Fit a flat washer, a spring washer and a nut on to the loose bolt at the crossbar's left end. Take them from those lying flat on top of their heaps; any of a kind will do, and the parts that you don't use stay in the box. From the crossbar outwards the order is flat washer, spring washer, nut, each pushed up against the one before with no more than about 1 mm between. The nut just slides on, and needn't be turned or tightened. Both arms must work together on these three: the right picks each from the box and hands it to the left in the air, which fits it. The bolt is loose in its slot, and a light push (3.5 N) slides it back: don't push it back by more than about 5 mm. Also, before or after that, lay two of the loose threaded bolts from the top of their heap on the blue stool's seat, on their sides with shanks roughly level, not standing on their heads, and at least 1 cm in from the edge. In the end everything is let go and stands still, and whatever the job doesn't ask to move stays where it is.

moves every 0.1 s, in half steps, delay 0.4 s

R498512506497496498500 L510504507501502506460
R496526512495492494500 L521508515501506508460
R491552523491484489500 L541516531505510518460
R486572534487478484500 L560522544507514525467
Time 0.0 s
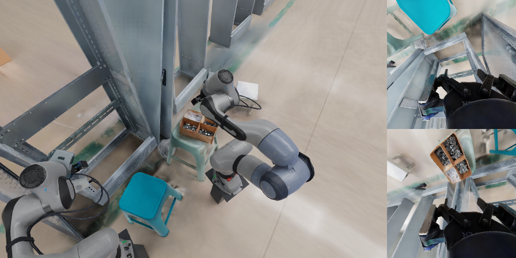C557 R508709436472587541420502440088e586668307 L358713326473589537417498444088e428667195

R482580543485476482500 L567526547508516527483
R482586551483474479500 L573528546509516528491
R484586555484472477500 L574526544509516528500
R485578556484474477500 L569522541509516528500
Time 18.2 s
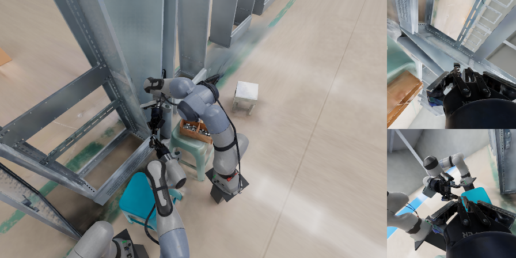C557 R439744396497516401413548510014e505666395 L439741389448520583446417487038e471706224

R511472481504500488490
R511470481504500488490
R510474485502500490490
R510480490503500492490
R508488496502500494490
R508494499502500494490
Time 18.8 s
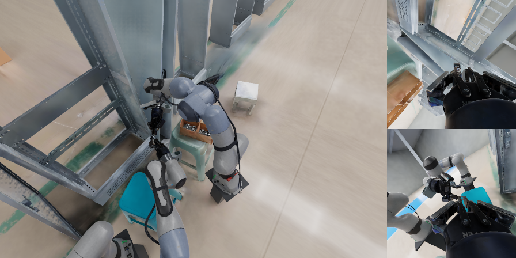C557 R439743395497516401414550511014e506665394 L439741389448520583447417487038e471706224

R508496499
R506496499
R506494499
R506494499
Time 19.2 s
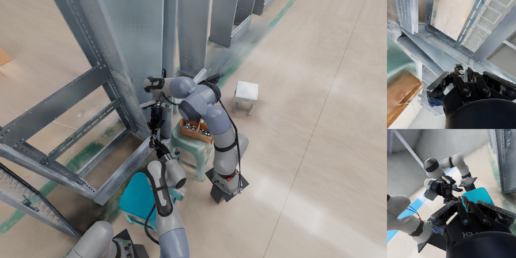C557 R439740394497517401414551511014e507664393 L439741389448520583447417487038e471706224

R506494499
R506494499
R506494499
R504494501
R506494499
R506494499
R506496499
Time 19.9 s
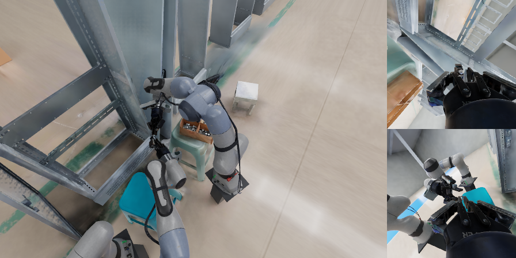C557 R439741394497517401415551511014e507664393 L439741389448520583447417487038e471706224

R506496499
R506498499
R506498499
R504498501
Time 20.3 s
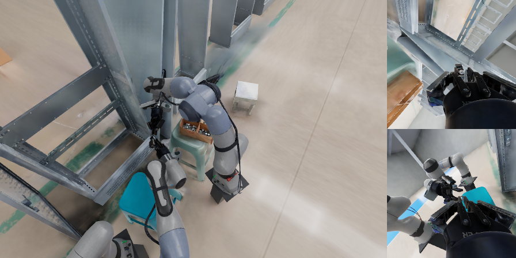C557 R439740394497517402415552512014e507663392 L439741389448520583447417487038e471706224

R504498501
R504498501
R505498496
R506498495
R507500490
R508502486
R507502483
R507504483
R504504483
R503504485
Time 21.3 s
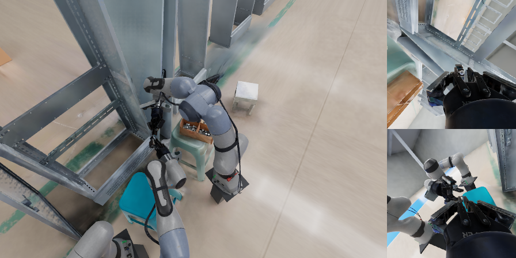C557 R440740393497517401416553511014e508663392 L439741389448520583447417487038e471706224

R502504490
R501504491
R502502494
R501502496
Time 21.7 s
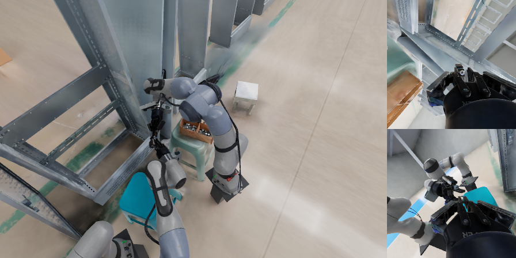C557 R440740390497517401416553511014e508662391 L439741389448520583447417487038e471706224

hold
hold
hold
hold
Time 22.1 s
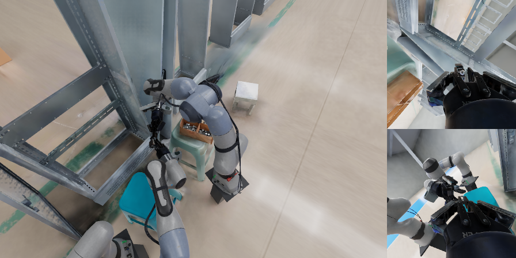C557 R441741389498517401416553511014e508661390 L439741389448520583447417487038e471706224

hold
hold
hold
hold
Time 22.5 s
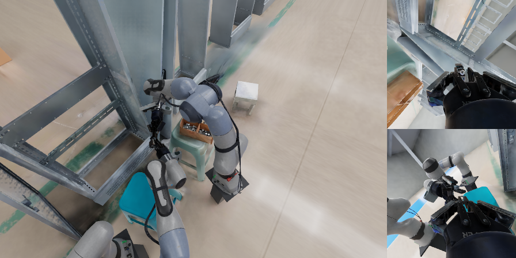C557 R441741389497517402416553512014e508661390 L439741389448520583447417487038e471706224

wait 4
L499500502500498500462
L499500502500498500462
L499500502500498500463
L499498502500498500479
L499498502499500502481
R503500502 L499498502499500502481
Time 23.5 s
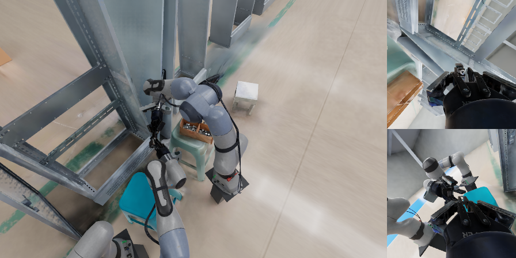C557 R440741389497517402416552511014e508661390 L439741389448520583447417487021e471706224

L499498502499500502481
hold
hold
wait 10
L499500502503498500483
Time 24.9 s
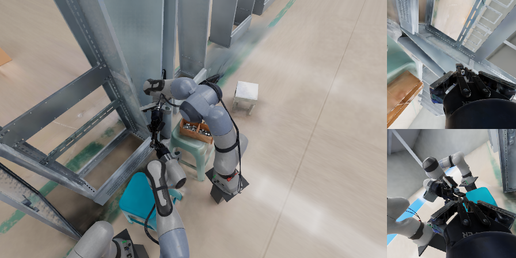C557 R440741389497517402415552512014e509661390 L439742389448521583446417487019e471706224

L497500500501498498486
L497500500501498498486
L497500500501498498486
hold
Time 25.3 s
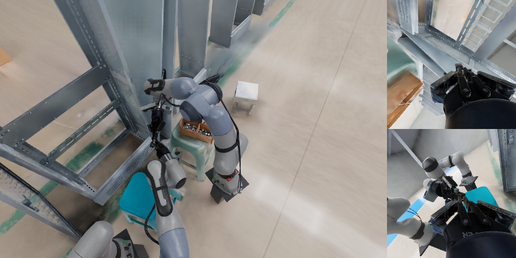C557 R441741389497518402416553512013e509661390 L439741389448521583447416488014e470705224

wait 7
R500500497499498502531
R500500497499498502531
R501500498499498502531
R497504500502500501521 L504504501
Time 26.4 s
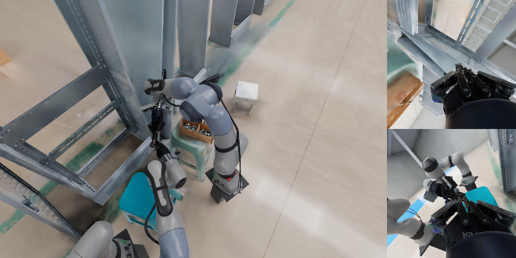C557 R441741389497518402416553512013e509661390 L439741389448521583447416488014e470705224

R493506503502502501509 L512506501
R493506503 L516506499
R493506503 L517506500
R493506503 L517506500
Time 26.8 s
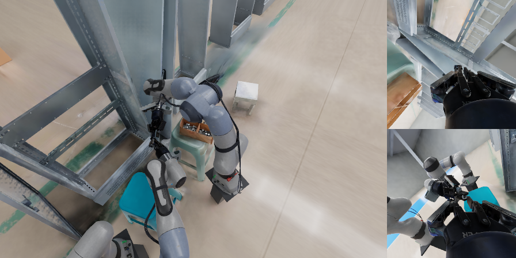C557 R442740389499517401416553510044e509661390 L437741389446520582448416486014e471705225

R493504503 L517506500
R493504503 L517506500
R493504503 L517506500
R493504503 L516506499
R493504503 L516506499
R493504503 L509506497
R493504503 L507506497
R493504503 L507506497
R493502503 L507506497
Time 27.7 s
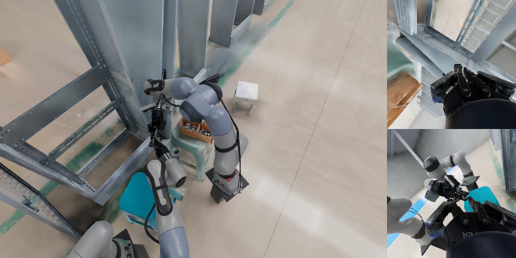C557 R442740389499517401416554510044e509661390 L438740389447520582447416486014e471705225

R494502501 L507506497
R494500501 L507506497
R496500499 L507506497
R496500499 L505506496
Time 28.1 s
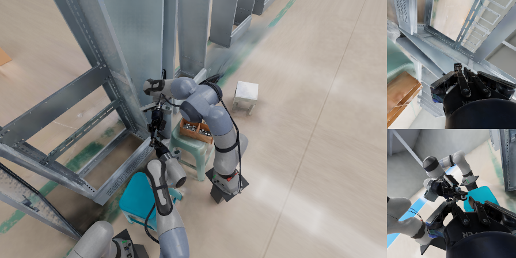C557 R441741389499518402416553511044e509661390 L438740389447520582447416486014e471705225

R496500499 L502504497
R496500499
R496500499
R496500499
R497496515 L497504483
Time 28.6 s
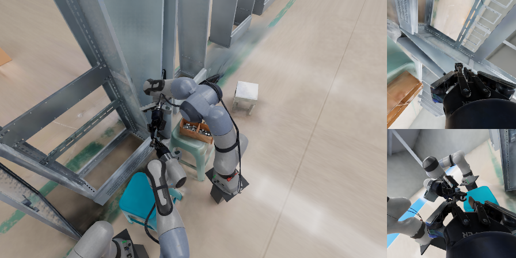C557 R441741389498518402416553511044e509661390 L439741389447521583447416487014e471705225

R498494530 L496506468
R519498550509500501500 L465512459499494502490
R537502565518498503500 L434516454498486503490
R556506573523496502500 L410518457497482505490
R570510568529494503500 L398518468494478505490
R577510561532494503500 L393518479494478505490
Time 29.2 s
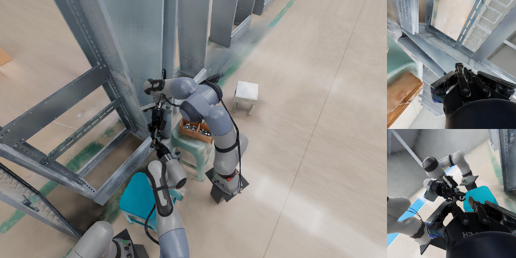C557 R442741391497519402416553513044e509661390 L439742388448521583447416488014e470706224

R581510552535494502500 L393518486493476507490
R563504532526496501500 L418514492494482505490
R566504524526496501500 L417516496494482505490
R575510525529496501500 L413516495491480506490
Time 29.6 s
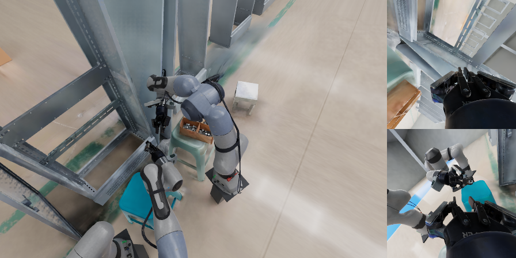C557 R449744401498531405415549518044e512659390 L426745383441521578450415485014e470706222

R585516532533494501500 L403518493490478508490
R570508522524496500500 L421514494491482506490
R570504522526496501500 L419514494490482508490
R575508525528496502500 L415514492488482506490
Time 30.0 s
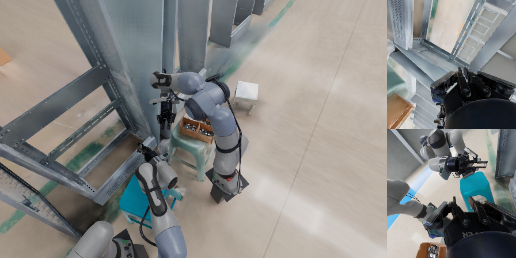C557 R458746407500544410414546523044e517655388 L415747382434521572453414482014e471706226

R585514532533496501500 L404516491487480508490
R569506524525496503500 L422514492488484506490
R570504522525496503483 L420514493487484508490
R574506527528496502483 L415516492487482508490
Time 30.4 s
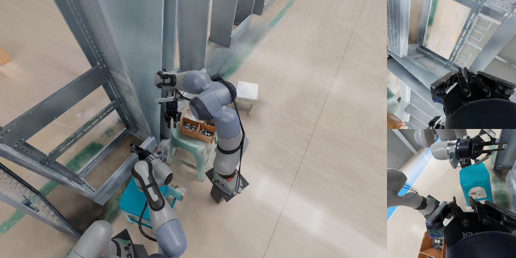C557 R467749412501556417413541527044e523651384 L403749382427522565456413479014e472706231

R584512534533496501484 L405516492486480510490
R569506524526496501500 L424512493487484508490
R572504523526498501500 L421512494487484508490
R575506528528496502500 L419512497487482508490
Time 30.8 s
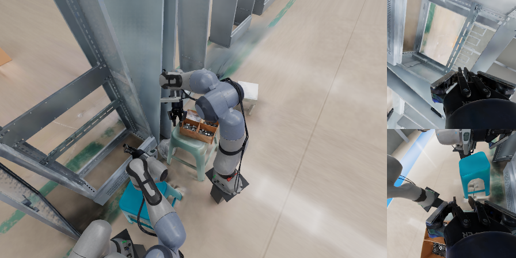C557 R475751417501567426412536531029e529647380 L391751381422522558459411478014e473707238

R584510534533496501500 L409514497487480508490
R568504525526496501500 L430510500489484509490
R569502524526496501500 L424510503489484509490
R574504527529496503500 L422510504488482511490
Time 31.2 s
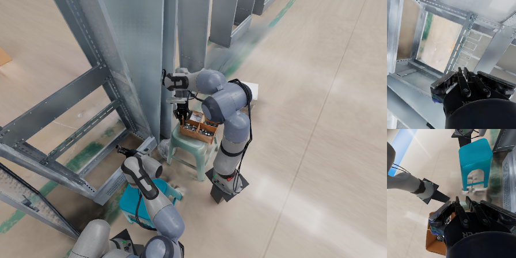C557 R484754422502576436412531535027e536645376 L379753380417522551462410478014e473707245

R582508536534496504500 L410510503486480512490
R568504525525498503500 L431506505488484511490
R570502525527498504500 L424506508489484512490
R574504530530496502500 L419504507488484514490
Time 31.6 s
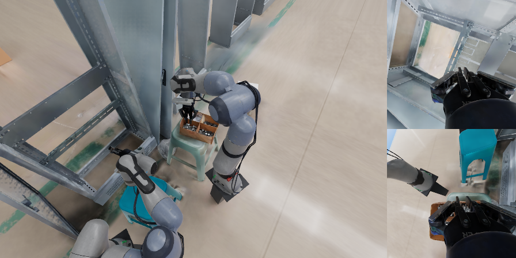C557 R493756427502584446411526537027e543643371 L368756378413523543465409478014e473708253

R582506536535494502500 L409506505488482514490
R566502524526496501500 L428502506488486514490
R569500524528496502500 L421500508487484515490
R573502529530496502500 L417500508487484515490
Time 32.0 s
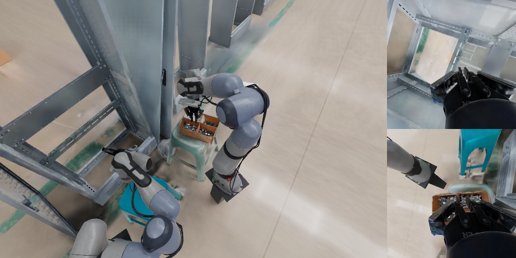C557 R502759432502591458410519539027e550642366 L357759378409523534468408478014e471708262

R581504537535496502500 L406502505486482517490
R568500525526498501500 L424500508489486516490
R568504525527498504500 L419502507489486516490
R570510529529496503500 L417502508486484517490
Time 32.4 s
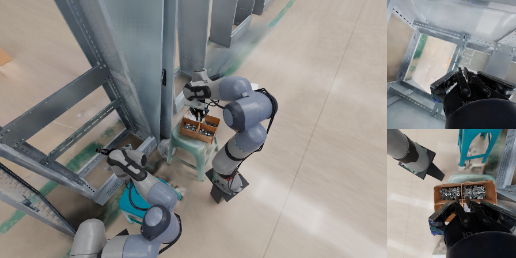C557 R511762437502596471409513539027e556641361 L346761377406524526471407478014e468709271

R579518538535496502500 L406502505485482519490
R565512526526496501500 L424500508487486515490
R551530514519498501500 L418502509487486515490e460530567
R539546510516498501500 L415502506487484515490e456528570
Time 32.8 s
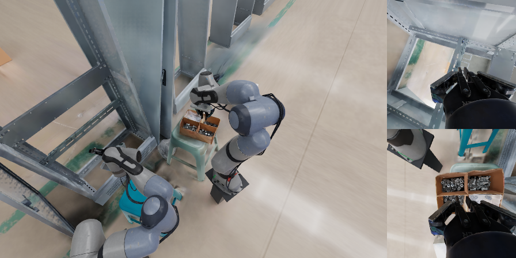C557 R520764443500599484408507540027e561642357 L334763376404522517474406478014e465711281

R537564514516498499500 L406504505487482515490
R534554511512498496500 L425502506491486513490
R531554512506498495500 L420506503491486513490
R524552514502498494500 L416506498490486515490
